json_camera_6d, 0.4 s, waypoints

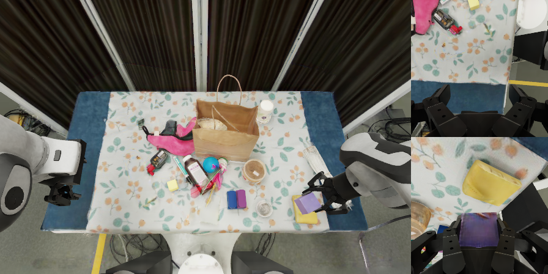R 352 210 733, -48 54 69, 45 83 -33, 46. L -332 109 584, 1 38 92, 5 92 -38, 85. Camera 872, -2 -38 -92
{"right": {"position": [0.352, 0.210, 0.733], "rotation": [0.749, -0.150, 0.645, 0.452, 0.828, -0.333], "gripper": 0.046}, "left": {"position": [-0.332, 0.109, 0.584], "rotation": [0.999, -0.050, 0.011, 0.051, 0.922, -0.385], "gripper": 0.085}}

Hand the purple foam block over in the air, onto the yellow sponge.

{"right": {"position": [0.382, 0.233, 0.758], "rotation": [0.709, -0.171, 0.684, 0.515, 0.789, -0.336], "gripper": 0.036}, "left": {"position": [-0.336, 0.102, 0.581], "rotation": [1.000, -0.013, -0.014, 0.006, 0.923, -0.385], "gripper": 0.085}}
